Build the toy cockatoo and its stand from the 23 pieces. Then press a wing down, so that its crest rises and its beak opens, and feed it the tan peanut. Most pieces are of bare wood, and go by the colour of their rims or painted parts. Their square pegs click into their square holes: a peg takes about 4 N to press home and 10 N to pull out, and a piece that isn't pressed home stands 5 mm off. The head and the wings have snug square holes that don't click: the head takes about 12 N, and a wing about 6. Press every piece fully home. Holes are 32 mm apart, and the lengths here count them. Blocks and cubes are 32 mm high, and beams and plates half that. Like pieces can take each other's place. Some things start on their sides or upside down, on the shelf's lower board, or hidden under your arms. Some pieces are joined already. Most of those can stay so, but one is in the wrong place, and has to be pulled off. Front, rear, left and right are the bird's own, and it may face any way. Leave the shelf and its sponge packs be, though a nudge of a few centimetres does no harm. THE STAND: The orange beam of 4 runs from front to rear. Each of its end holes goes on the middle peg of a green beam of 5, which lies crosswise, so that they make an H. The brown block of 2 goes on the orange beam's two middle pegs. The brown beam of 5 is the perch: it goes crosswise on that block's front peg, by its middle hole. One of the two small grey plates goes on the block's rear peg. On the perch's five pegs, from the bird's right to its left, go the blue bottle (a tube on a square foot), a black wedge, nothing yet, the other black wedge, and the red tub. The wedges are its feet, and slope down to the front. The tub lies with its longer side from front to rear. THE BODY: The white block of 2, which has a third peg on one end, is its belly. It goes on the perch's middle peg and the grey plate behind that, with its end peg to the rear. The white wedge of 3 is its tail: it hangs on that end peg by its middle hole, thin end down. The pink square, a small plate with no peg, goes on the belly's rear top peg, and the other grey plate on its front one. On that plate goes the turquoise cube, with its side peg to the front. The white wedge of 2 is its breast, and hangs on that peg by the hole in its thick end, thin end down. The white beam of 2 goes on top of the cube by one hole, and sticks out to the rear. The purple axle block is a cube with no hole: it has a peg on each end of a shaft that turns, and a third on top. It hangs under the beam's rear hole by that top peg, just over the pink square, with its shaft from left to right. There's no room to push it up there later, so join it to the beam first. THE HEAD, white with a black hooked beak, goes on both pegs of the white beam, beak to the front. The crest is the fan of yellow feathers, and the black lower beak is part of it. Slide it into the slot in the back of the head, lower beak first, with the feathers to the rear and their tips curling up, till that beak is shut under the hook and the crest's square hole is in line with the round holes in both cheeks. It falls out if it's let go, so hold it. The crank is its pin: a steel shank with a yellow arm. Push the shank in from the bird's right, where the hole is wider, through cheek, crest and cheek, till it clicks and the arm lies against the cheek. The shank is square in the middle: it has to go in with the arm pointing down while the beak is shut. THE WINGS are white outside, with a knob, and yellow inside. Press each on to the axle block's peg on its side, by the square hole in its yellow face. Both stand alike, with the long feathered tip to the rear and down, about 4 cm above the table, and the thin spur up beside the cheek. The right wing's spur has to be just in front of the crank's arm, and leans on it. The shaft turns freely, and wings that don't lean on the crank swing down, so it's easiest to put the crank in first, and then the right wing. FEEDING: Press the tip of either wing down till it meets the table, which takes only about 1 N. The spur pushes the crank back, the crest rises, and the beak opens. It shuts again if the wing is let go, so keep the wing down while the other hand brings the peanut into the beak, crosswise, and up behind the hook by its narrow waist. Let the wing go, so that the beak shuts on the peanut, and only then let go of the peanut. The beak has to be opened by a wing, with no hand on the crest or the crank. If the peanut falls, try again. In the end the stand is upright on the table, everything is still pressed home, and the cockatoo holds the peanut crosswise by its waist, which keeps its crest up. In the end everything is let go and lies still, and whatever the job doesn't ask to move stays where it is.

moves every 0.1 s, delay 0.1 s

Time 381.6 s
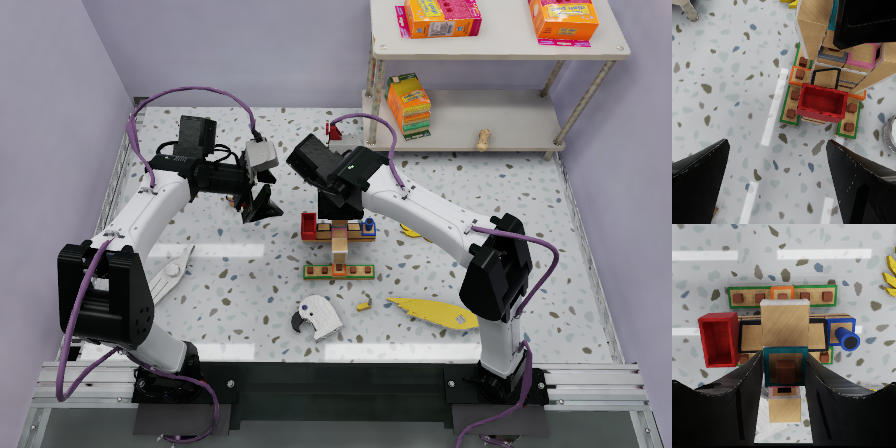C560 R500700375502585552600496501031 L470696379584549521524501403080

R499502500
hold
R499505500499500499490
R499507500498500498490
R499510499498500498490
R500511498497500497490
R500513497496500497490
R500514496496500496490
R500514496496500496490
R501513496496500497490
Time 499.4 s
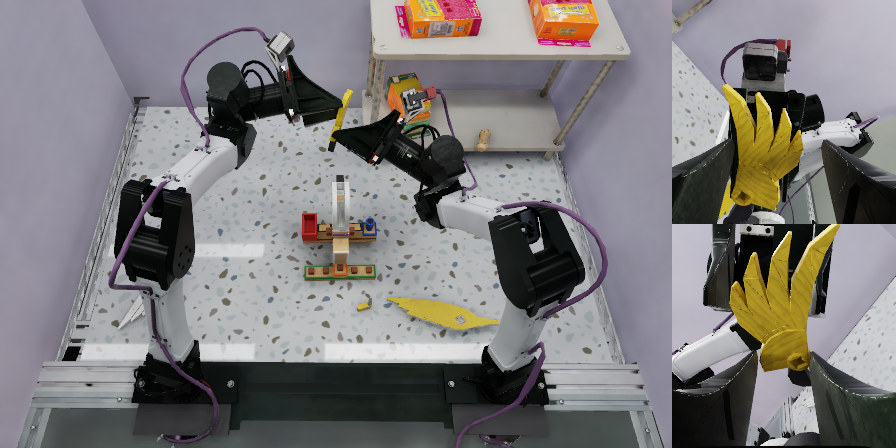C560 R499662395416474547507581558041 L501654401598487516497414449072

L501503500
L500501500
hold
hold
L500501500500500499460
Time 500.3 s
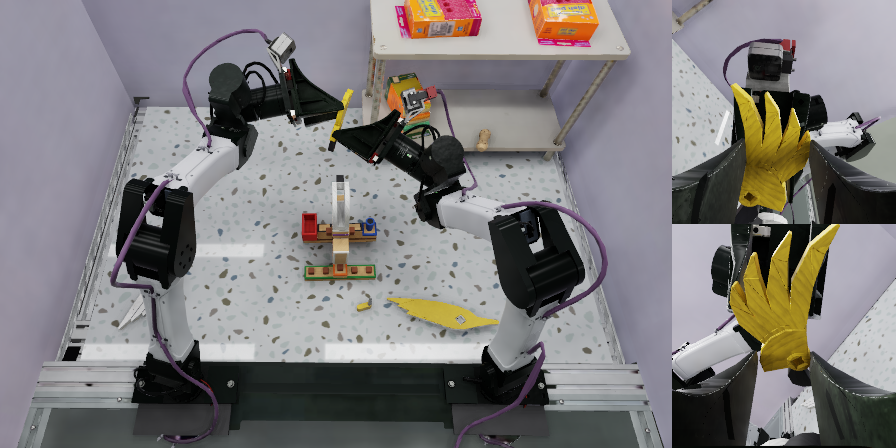C560 R499662395416473547507581559041 L502655401598487516497414449051

L499499499500501500460
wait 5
R500500500499500500518
R500501500499500500518
R500500500499500500518
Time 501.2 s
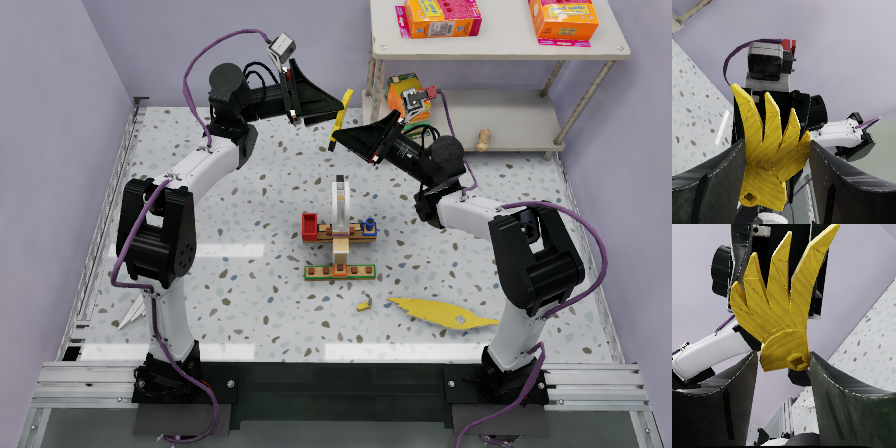C560 R500662395416473547507581558048 L502655401598487516497414450051

L499498498
L499497498
L499497498
L499497499
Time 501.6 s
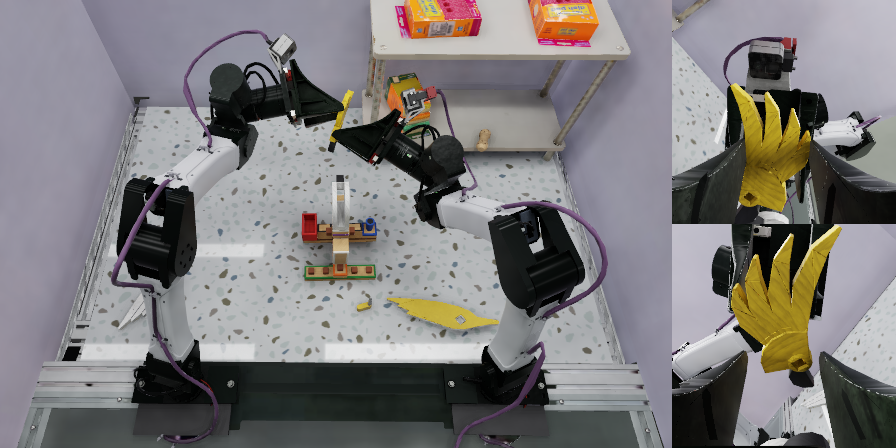C560 R499662395416474547507581558057 L502655401598488515497414450051

R508503495 L499497499
R516505491 L499497499
R516505490 L499497499
R518498487 L499497499
R518493486504499501500 L499496499
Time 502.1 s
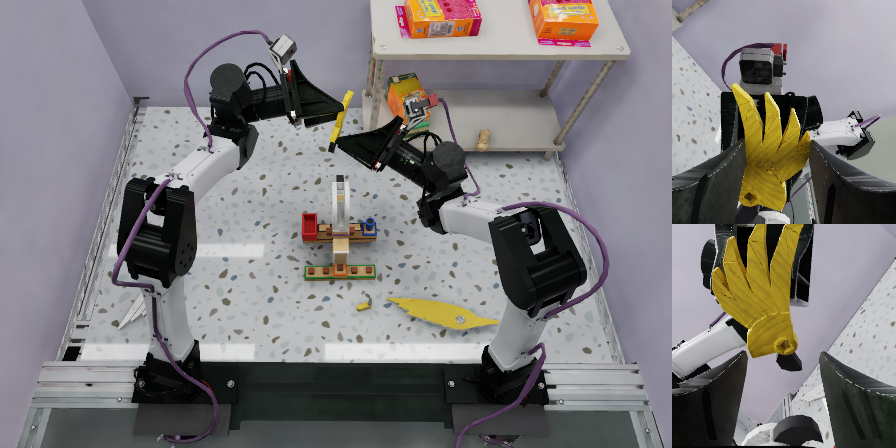C560 R502667395416477549509584554058 L502656401598488515497414450051

R516491483505498502500 L499496499
R514488483506497502500 L499496499
R511487484506497502500 L499496499
R510488485506496502500 L499496499
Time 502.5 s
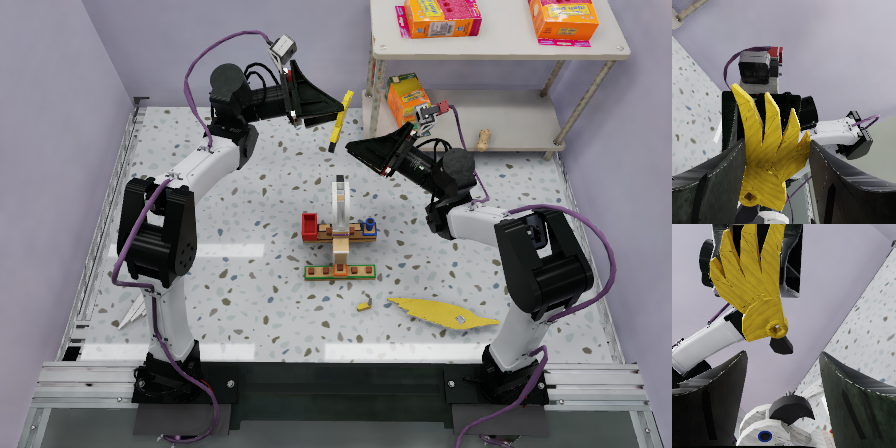C560 R506669393417478550510584553058 L502656401598488515497413450051

R510489485506497501500 L499496499
R510489485506497501500 L499496499
R509489485505497501500 L499496499
R506487486506497501500 L499497499
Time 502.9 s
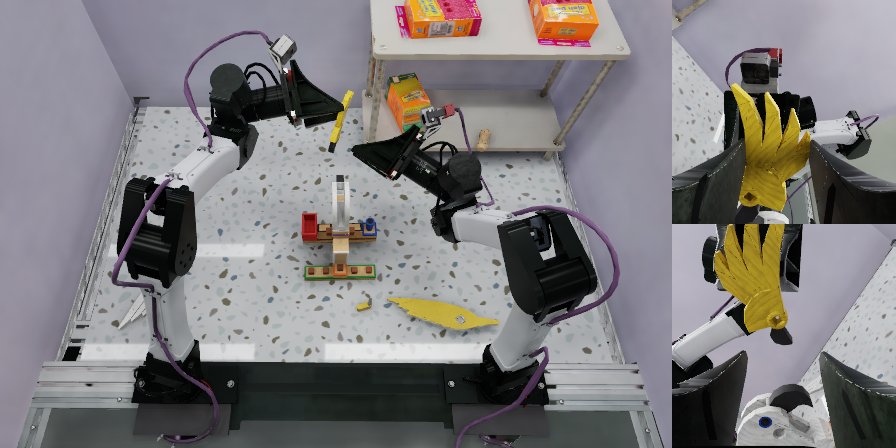C560 R509669392417477550509584553058 L502656401598488515497413450051

R504488488505497501500 L500497499
R502488489505497501500 L500497499
R502489490505497501500 L500497499
R502489490505497501500 L499497499
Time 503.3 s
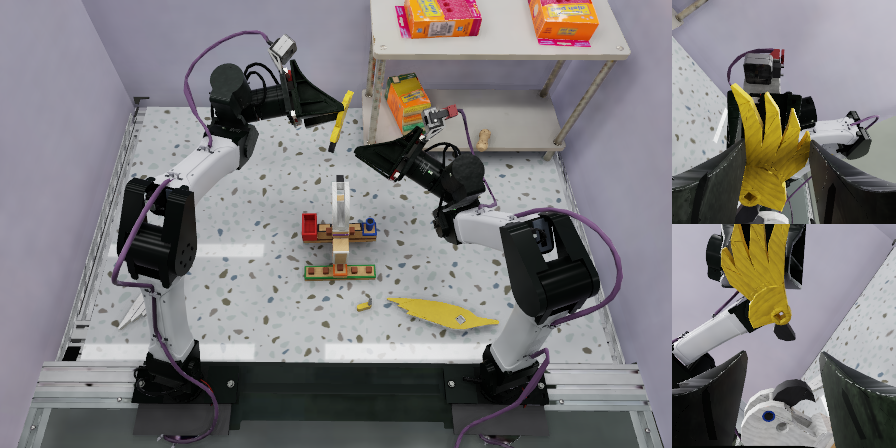C560 R510669391416477550509584554058 L502656401598488515497413450051

R502489491505497501500 L499497499
R502489491504498501500 L500497499
R502490491504498501500 L500497499
R502490491504498501500 L500497499
R502490492504498501500 L499497499
R502489492504498501500 L499498499
R502489492504498501500 L500498499
R502489492504498501500 L500498499
R502489492504498501500 L500498499
R502489492504498501500 L499498499
R502490492504498501500 L499498499
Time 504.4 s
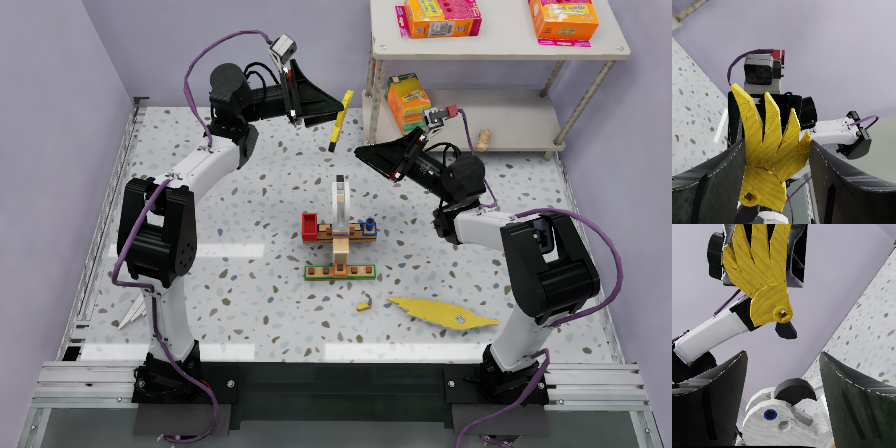C560 R510668390416476549508583555058 L502655401598488515497413450051

R501493494503498501500 L500498499
R500498497 L500498499
R499501499 L500498499
R500502500 L500498499
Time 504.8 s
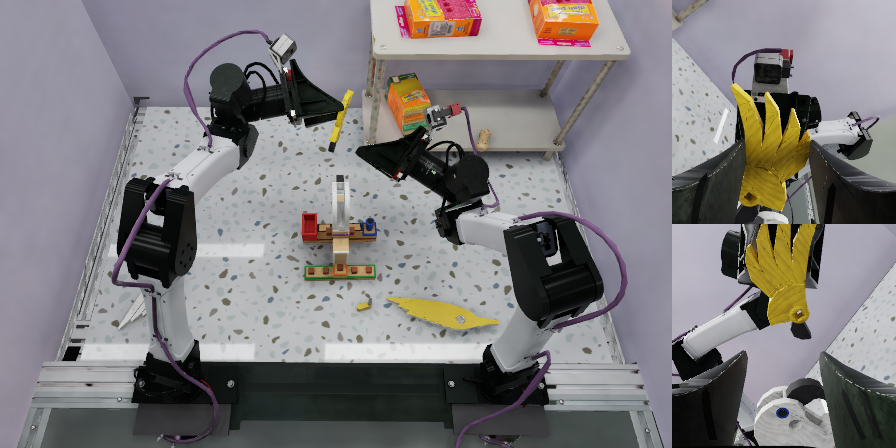C560 R510666389416474547507581558058 L502655401598488515497413450051

R500503500 L500498499
R500503500 L500498499
R500503500 L499498499
R499503500 L499498499
R500503501 L499498499
R500503501 L491479490500498500490
R499503501 L482460482498497500490
R499503501 L481449475493493501490
R499503501 L481446471488488502490
R499503501 L488467477482484505490
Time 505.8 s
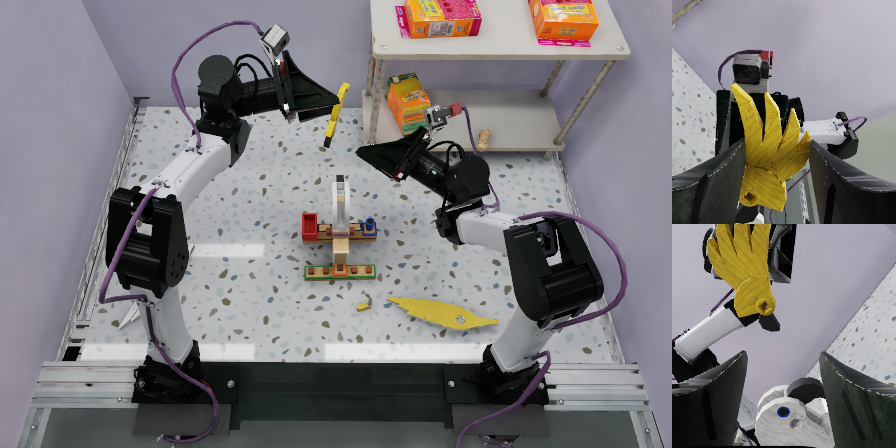C560 R511665388415474546506581558058 L499644396598487516497414449051

R499503501 L495495487476481508490
R499503501 L500526498473479512490
R499503501 L504546504470478514490
R499503501 L504559500471479518490
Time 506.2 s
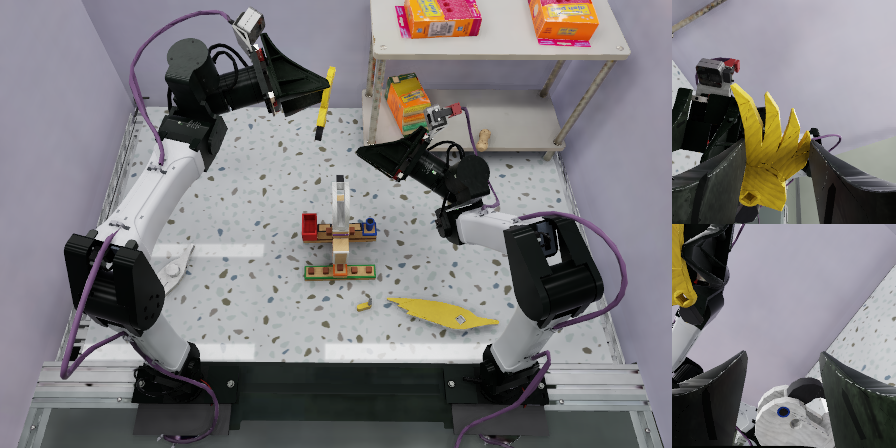C560 R511665388415474546506581558058 L496630388594492532506409459051

R499503501 L501563495474480520490
R499503501 L495564489478481522490
R499503501 L491564485480482524490
R499503501 L488566482482483525490
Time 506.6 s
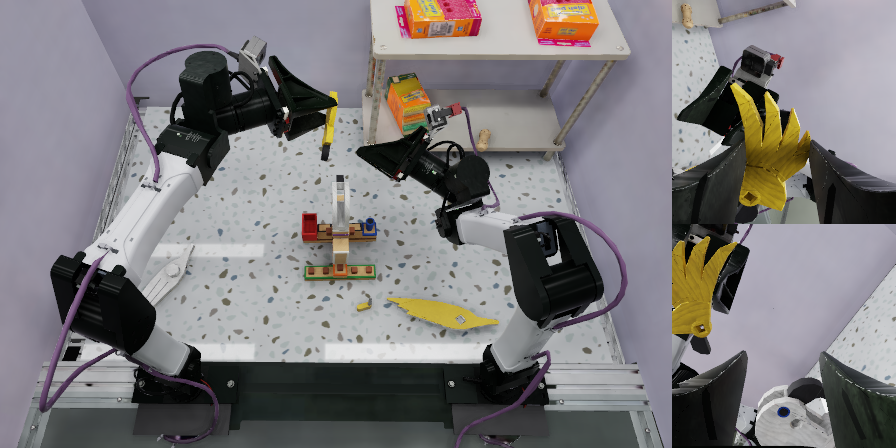C560 R511665388415473546506581558058 L497641386587514548525405482051

R500503501 L486568479483485526490
R500502501 L488559484487489521490
L485558483488491522490
L483557482489492523490
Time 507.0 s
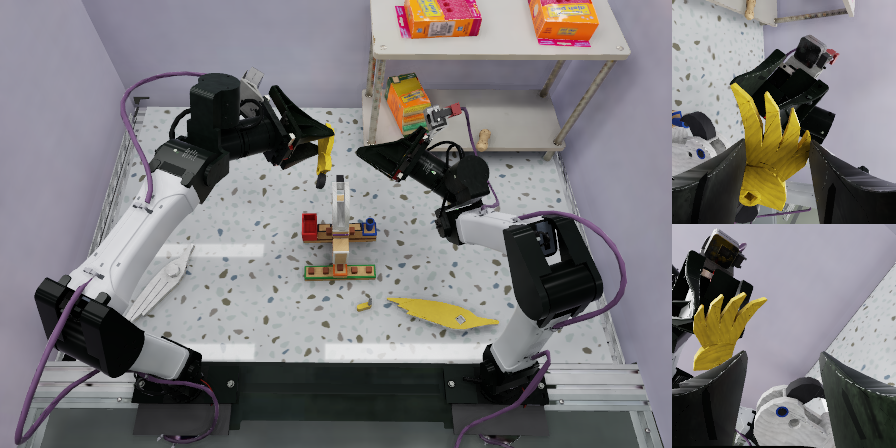C560 R511666389415474546506581558058 L494652380575535556544410498051

L485550483490494520490
L482551478490494521490
L480552476491494522490
L482548479492496519490
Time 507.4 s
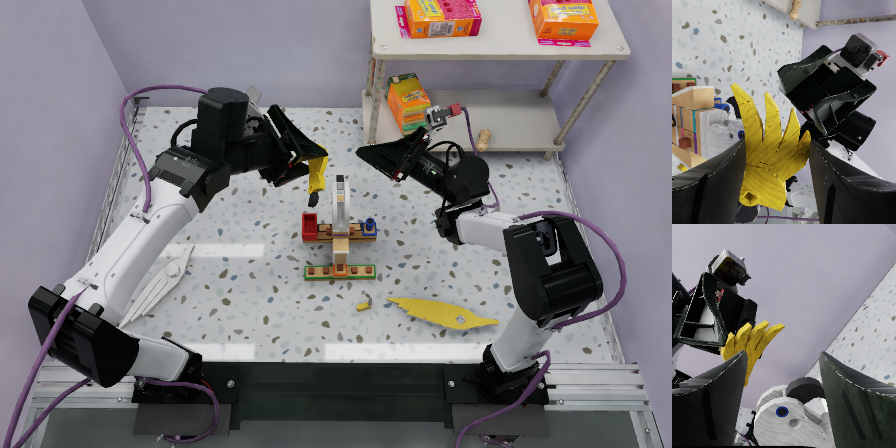C560 R511666389415474546506581558058 L491661376564550558557418507051

L480549476492496521490
L477550476492496523490
L480545479492497520490
L477546476492498521490
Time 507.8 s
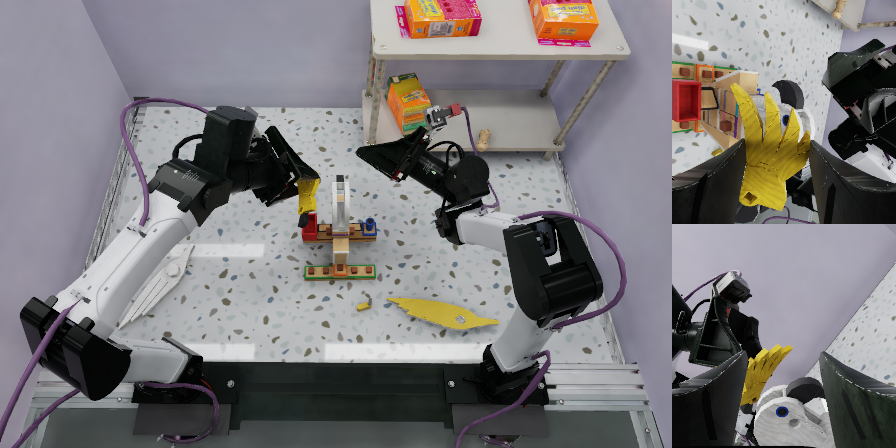C560 R511666389415474546506581558058 L487670370553562558569429513051

L473547476492498523490
L474546476493499522490
L471548473492499524490
L468549472493499526490
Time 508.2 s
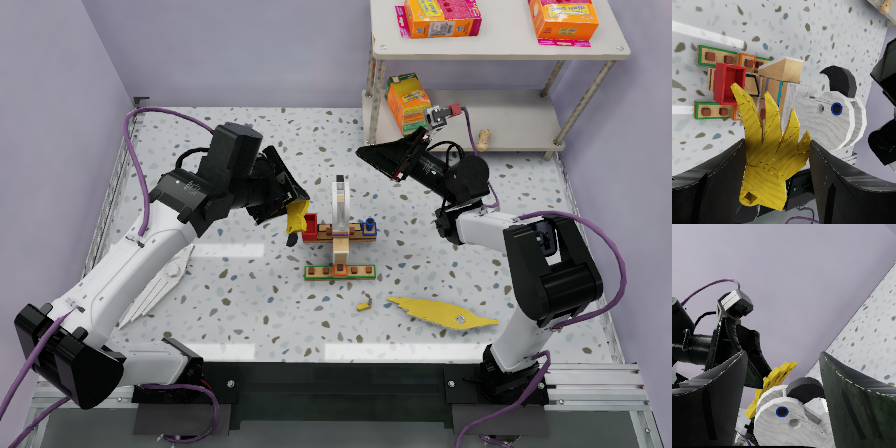C560 R511666389415474546506581558058 L482677365542571557578440518051

L470546474493499524490
L468547474493500525490
L465548474493500527490
L468544477493500525490
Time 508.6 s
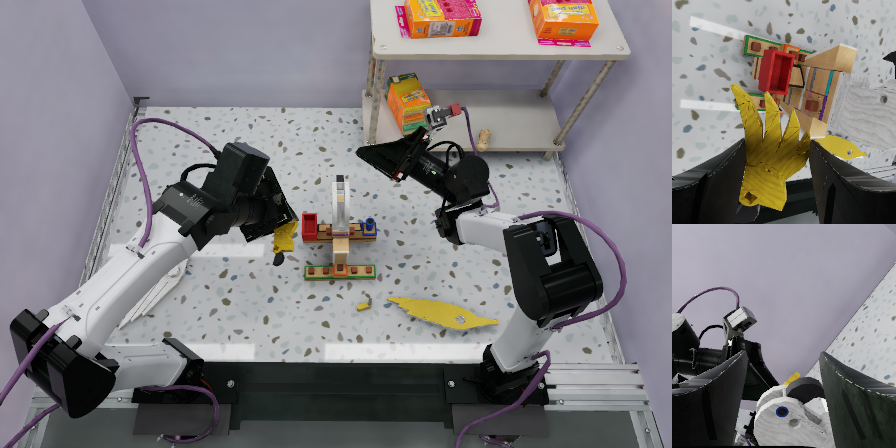C560 R511666389415474546506581558058 L476686359528579555587455520051

L467547476493501526490
L465548477494501527490
L467546479495502525490
L470550482495502525490
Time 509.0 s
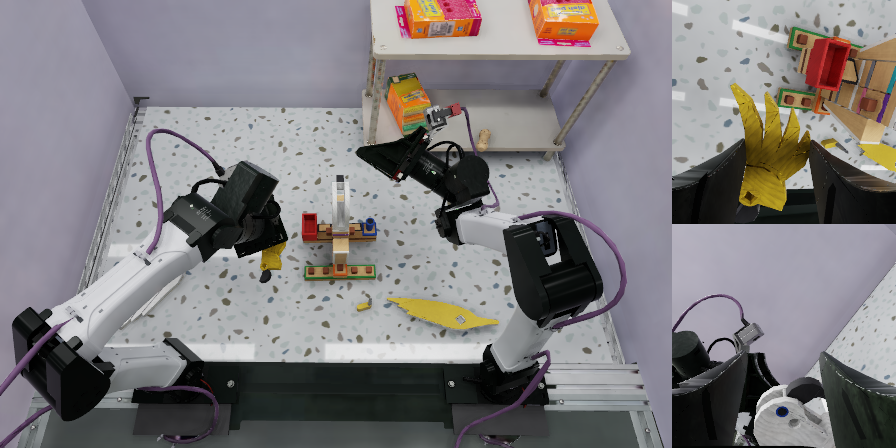C560 R510666389415474546506581558058 L470696353513584552594472521051

L473552487495502524490
L476556490496502523490
L483559496497502520490
L490561501497502517490
